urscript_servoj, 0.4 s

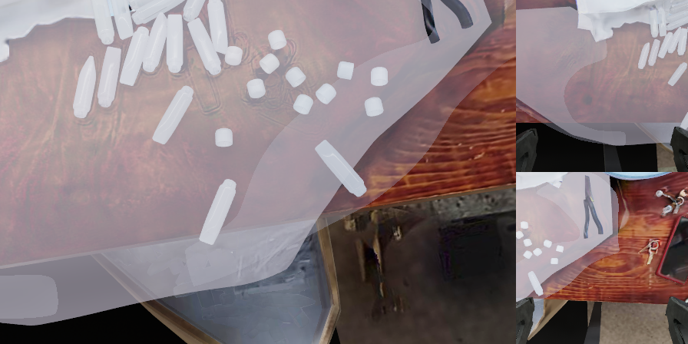R joints -12 75 91 -79 -7 -11, 278 -267 301, 47 2 -88, 3 -100 -1, 90. L joints 13 75 89 -79 6 11, 276 274 291, 44 -2 -90, 0 -100 2, 90. Camera 44 36 689, 31 -5 -95, -17 -98 0
servoj([-0.2052, 1.3023, 1.5871, -1.3769, -0.1199, -0.1996]) # right
rq_move(0) # right
servoj([0.2261, 1.3138, 1.5610, -1.3779, 0.1128, 0.1898]) # left
rq_move(0) # left

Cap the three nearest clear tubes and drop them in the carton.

servoj([-0.0713, 1.3258, 1.4307, -1.2857, -0.0477, -0.0789]) # right
rq_move(129) # right
servoj([0.0795, 1.3404, 1.4408, -1.2949, 0.0595, 0.1612]) # left
rq_move(148) # left
